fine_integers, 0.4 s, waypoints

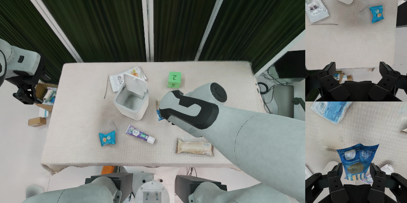R 369 -56 127, 7 38 -92, -98 -14 -13, 54. L 367 423 349, 0 0 -100, -100 0 0, 85. Camera 123 11 882, 38 2 -93, 5 -100 -1
36932,-5569,12653,-21259,17966,2804,5356,36716,42329,34936,-22216,22158,0,8495

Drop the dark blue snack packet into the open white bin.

37657,-1517,21195,-25705,14503,-562,5353,36726,42331,34925,-22201,22170,0,8493
